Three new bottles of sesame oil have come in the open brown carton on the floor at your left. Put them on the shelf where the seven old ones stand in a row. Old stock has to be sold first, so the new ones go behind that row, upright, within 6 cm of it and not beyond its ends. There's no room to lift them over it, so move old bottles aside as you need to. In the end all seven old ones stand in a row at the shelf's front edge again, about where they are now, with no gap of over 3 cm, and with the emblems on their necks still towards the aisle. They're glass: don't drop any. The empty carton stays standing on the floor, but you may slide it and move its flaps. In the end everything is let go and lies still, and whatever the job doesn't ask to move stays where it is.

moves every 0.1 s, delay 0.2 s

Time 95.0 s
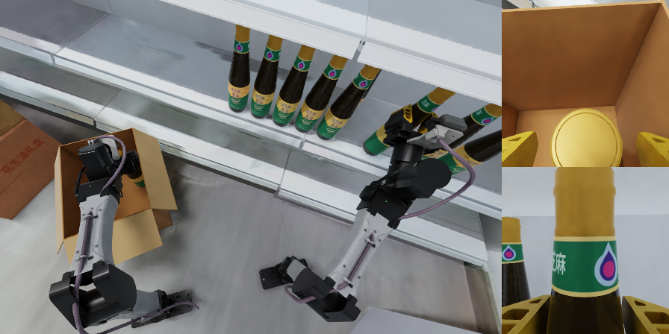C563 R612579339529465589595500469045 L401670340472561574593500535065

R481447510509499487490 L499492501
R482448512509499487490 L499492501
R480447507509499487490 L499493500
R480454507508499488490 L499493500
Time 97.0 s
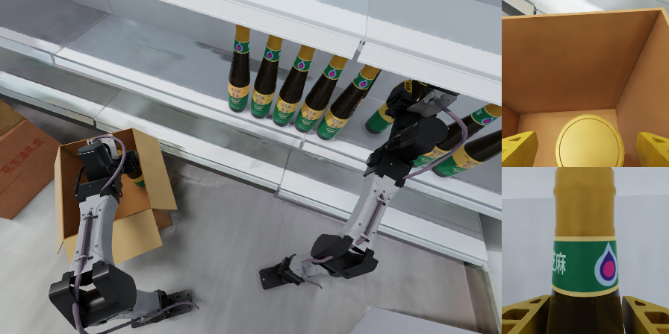C563 R620580359533467588594502465045 L400670340471560575593500536065

R489505512499495499490 L501495500
R489505512499495499490 L501495500
R489505512498495499490 L501495500
R489505512498495499490 L501495500
R489505512498495499490 L500495500
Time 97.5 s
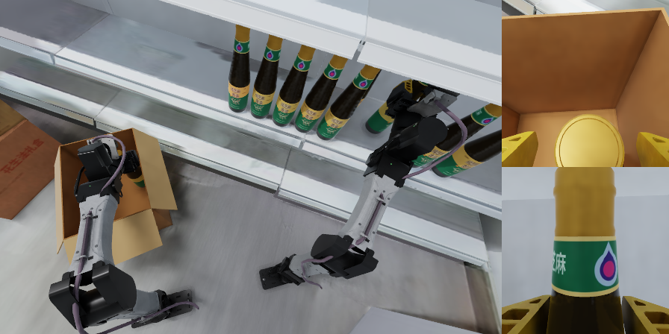C563 R620580359533467588594502465045 L400670340471560575593500536065

R489505512498495499490 L500495500
R489505512498495499490 L501496500
R489505512498495499490 L500496500
R489505512498495499490 L501496500
R490504511498495499490 L500496500
R492504509499496500490 L500496500
R493504508499496500490 L500496500
R493504508499497500490 L501496500
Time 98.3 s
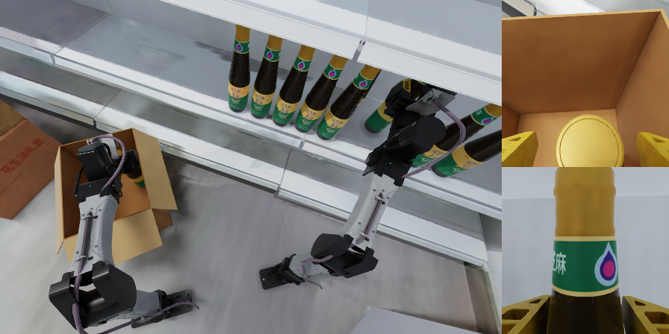C563 R620580360533467588594501466045 L400669340471560575593500536065

R493504508499497500490 L500497500
R494504507498497500490 L500497500
R495504506498497500490 L500498500
R495504506499497500490 L500498500
R495504506499497500490 L500498500
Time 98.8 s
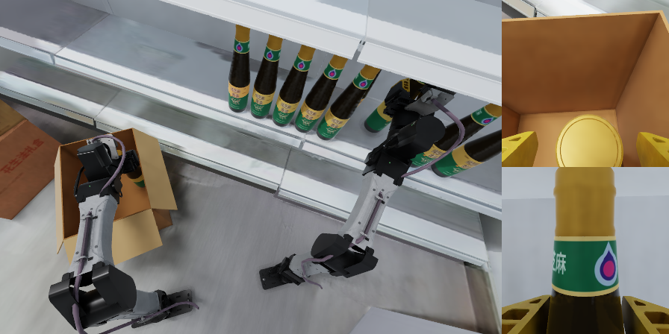C563 R619580360532466589594501466045 L401669340471560575593500536065

R495504506498497501490 L500498500
R495504506498497501490
R495504506499497500490
R495504506499497500490
R495504506498497501490
R496500502499498500515 L500499500500500500460
R498495497501499499515 L500499500500500500460
R498495497501499499513 L500499500500500500460
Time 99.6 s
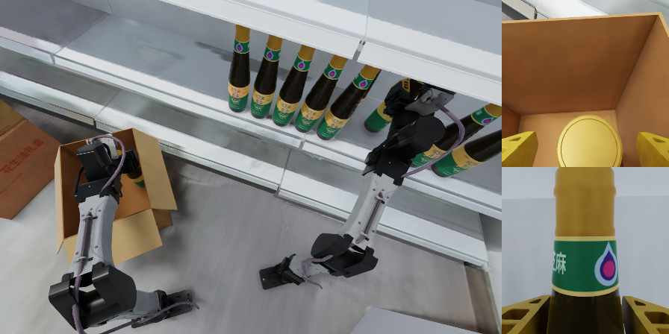C563 R619580360532467589594501466046 L401669340471559575593500536045

R496491495501499497500 L500499500500500500467
R492489483501499497500 L500484499501500501468
R488489473501499496500 L501469499501500501468
R483488464502499496500 L501454499503500502490
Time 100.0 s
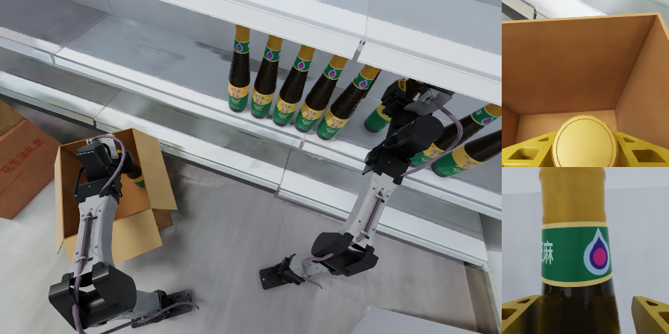C563 R620582362532468589594503467058 L401669340472560575593500535033

R484478462504500495500 L499454503506500503490
R481470453505500494500 L497441507511500505490
R479472447505500494500 L498436506510500504490
R477476443504500494500 L499433504509500504490
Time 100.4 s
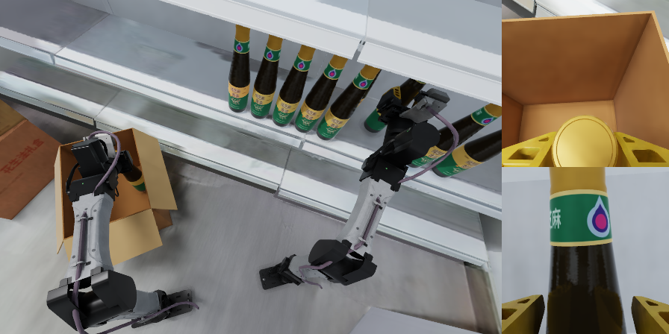C563 R617584356532471590595504468058 L402662338473563572593500536033

R480478454504499495500 L498444505509500504490
R480480455503499495500 L497447505510500504490
R480486454502499496500 L499451502508500504490
R479487449501499496500 L499448501508500504490
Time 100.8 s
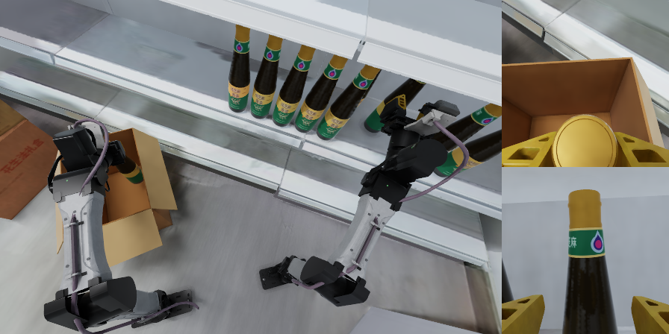C563 R613581344531469590595503468058 L402647338471559575593500536033

R479482456503499495500 L498454503509500504490
R476482456503499494500 L500452500510500504490
R475488456502498495500 L501451495510500504490
R474491452501498496500 L503446492511500505490
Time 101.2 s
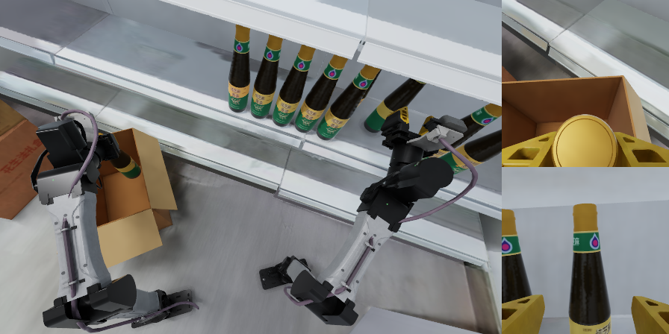C563 R609580332531469590595503469058 L402636336471556578593500536032

R476488460502498495500 L501452495511500505490
R468492466503495495500 L503450491513500505490
R463501470501493495500 L505448486513500506490
R459506470501493496500 L508440479515500506490
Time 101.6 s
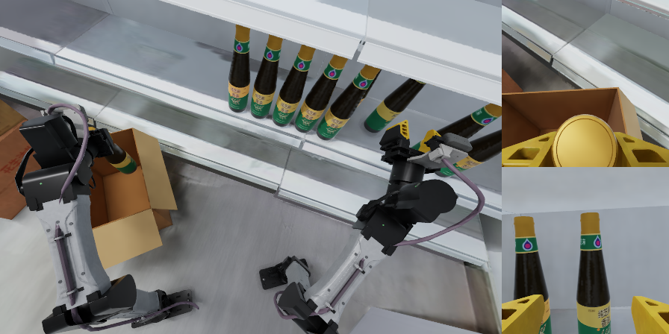C563 R603580321529468590595503470058 L403628335470552580593500536032

R467499474502495495500 L508438479515500507490
R463501479502493495500 L509429475518500508490
R460508485501491496500 L510426472519500508490
R454514487501490496500 L511426470519500508490
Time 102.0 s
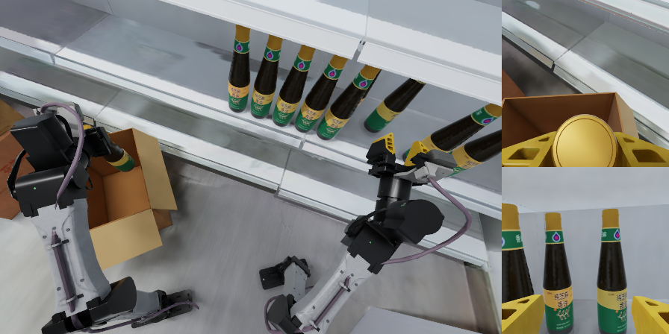C563 R594583315524468592597503476058 L404621332469547582593500536032

R463506487502492496500 L510436474517500507490
R465505486502493496500 L510437473517500507490
R463508485502494496500 L510437473517500507490
R458513486502493496500 L511432471518500507490
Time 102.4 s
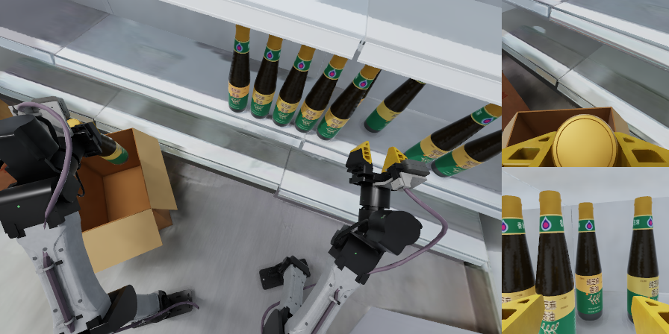C563 R582588312512468594599503488058 L406609326467537587593500536032

R471507486503496495500 L510439473516500507490
R474506485503498495500 L520444473516503506490
R470509485503497496500 L529451474514507505490
R463511484503495496500 L537454475513510505490
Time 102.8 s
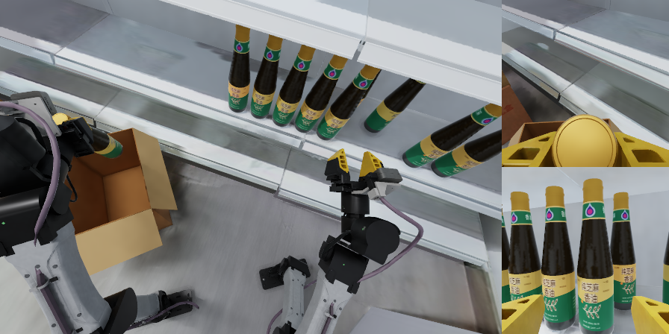C563 R570594311502468595600504499058 L408598322466529589593500536032

R477505484504499495500 L534460480512510504490
R481506485503501496500 L541464483511513504490
R477509485503499496500 L546469484510515503490
R470512484504497496500 L553473484509517503490
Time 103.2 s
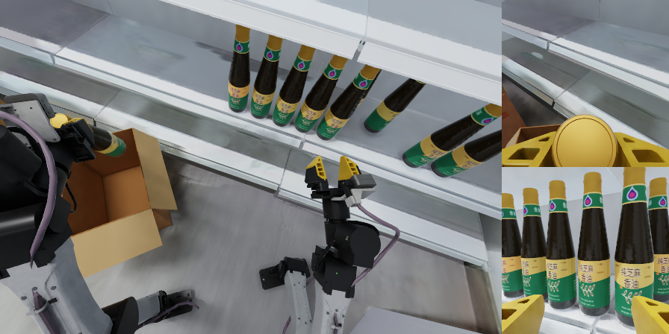C563 R558599310491469595599504511058 L415593318472525593596499529032

R484507486504501496500 L543477486508515503490
R486506487505502497500 L542482488506515502490
R482506486505501498500 L543487490505515502490
R475510484504498498500 L548489491504517502490
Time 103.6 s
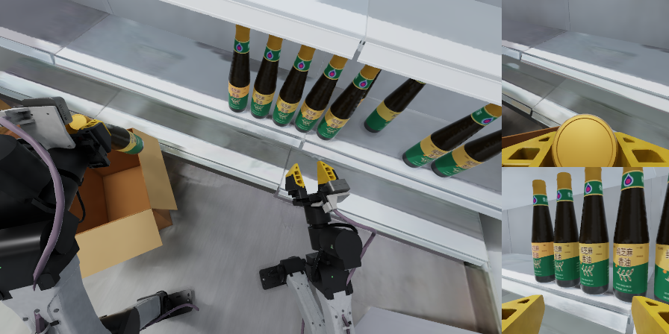C563 R546605308481469593598503521058 L429589315486521597599498515032

R488506488504502498500 L539487491505514502490
R491506489504503498500 L537488490505514503490
R485507488504501498500 L537490490504514503490
R477512488503497498500 L541493491504516503490
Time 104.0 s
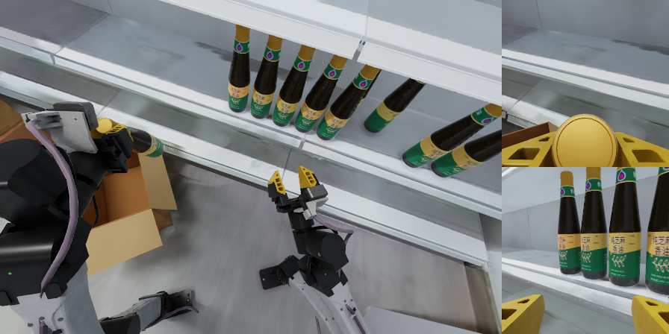C563 R535610306473469591596502529058 L441590314499522597600498501032

R487508492503500498500 L533492493504514503490
R485510494502500498500 L531496495503514503490
R479512493502498498500 L530498497502515504490
R471516492502495497500 L533504498500516505490
